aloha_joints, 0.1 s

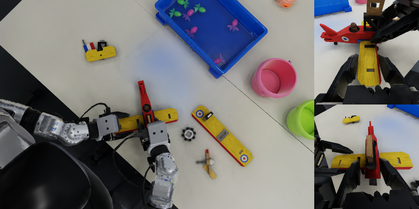R joints -8 -25 21 -30 11 49 32, 217 -16 57, 37 74 -57, 83 -53 -16, 44. L joints -5 48 -58 -34 -31 17 31, 176 28 42, 68 -51 -52, -60 -80 1, 44. Camera 192 -68 905, 10 8 -99, 65 -76 0
[-0.082, 0.845, -1.014, -0.601, -0.542, 0.292, 0.537, 0.52, -0.142, -0.441, 0.368, -0.530, 0.190, 0.859, 0.553, 0.53]

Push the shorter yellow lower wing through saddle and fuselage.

[-0.119, 0.808, -1.008, -0.575, -0.545, 0.305, 0.535, 0.00, -0.142, -0.441, 0.368, -0.530, 0.190, 0.859, 0.552, 0.53]
